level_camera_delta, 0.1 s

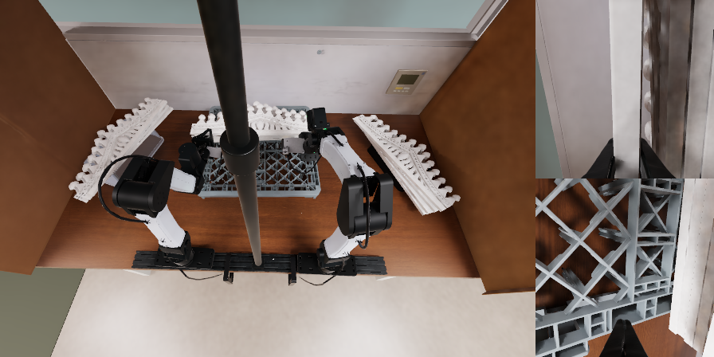R 138 698 536, -14 86 49, -4 -50 87, 0. L -227 675 601, 13 5 99, -3 100 -4, 12. Camera 863, 0 86 50, 100 0 0

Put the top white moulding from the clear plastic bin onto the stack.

R500500500500500500500 L501493500504499495488
